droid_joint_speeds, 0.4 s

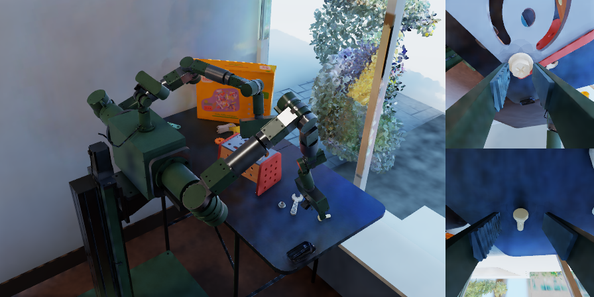R joints 34 80 -72 -97 103 25 -100, 521 -385 50, 37 -8 -93, 20 98 0, 56. L joints -24 102 11 -62 -128 76 -134, 461 -90 192, -10 -25 -96, 90 -44 2, 30. Camera -584 -1270 1287, 48 67 -56, 81 -59 0

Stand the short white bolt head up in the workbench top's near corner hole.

[0.00, 0.00, 0.00, 0.00, 0.00, 0.00, 0.00, 0.34, 0.02, 0.02, 0.02, 0.01, 0.01, 0.00, 0.00, 0.72]
